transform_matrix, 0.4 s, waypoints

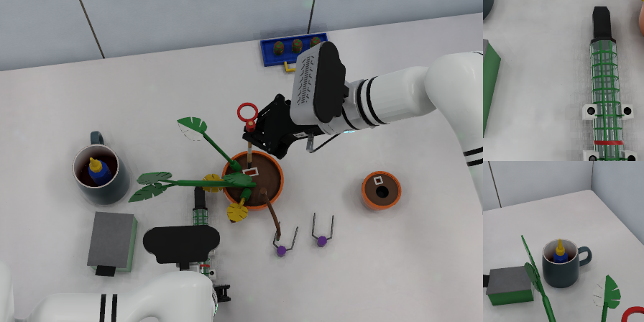R 449 -29 215, 19 69 -70, 96 -27 -1, 5. L 262 67 32, 24 -2 -97, -5 -100 1, 25. Camera 102 23 1030, 35 -4 -94, -11 -99 0
right matrix: 0.192 0.964 0.186 0.449 0.676 -0.267 0.687 -0.029 0.711 -0.006 -0.703 0.215; gripper: 0.005
left matrix: 0.969 -0.048 0.241 0.262 -0.044 -0.999 -0.024 0.067 0.242 0.012 -0.970 0.032; gripper: 0.025

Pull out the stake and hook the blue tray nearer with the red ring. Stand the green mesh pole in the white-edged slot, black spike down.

right matrix: 0.221 0.945 0.242 0.463 0.652 -0.328 0.683 -0.040 0.725 0.007 -0.689 0.239; gripper: 0.000
left matrix: 0.956 -0.163 0.243 0.258 -0.156 -0.987 -0.047 0.115 0.248 0.007 -0.969 0.030; gripper: 0.000
